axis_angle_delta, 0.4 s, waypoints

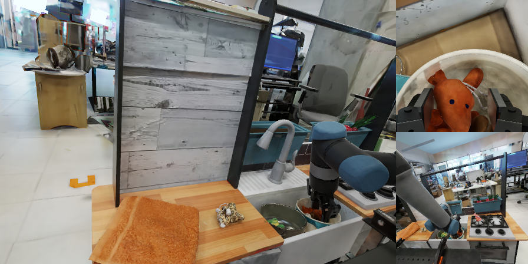R 619 -137 67, -4 -31 -95, -96 28 -6, 45. Camera 266 489 490, 85 -39 -35, -36 -92 15

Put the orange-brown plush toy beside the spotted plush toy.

position: 0.1 -0.3 -0.6; rotation: -0.32 -0.93 0.16 0.1; gripper: 2.0
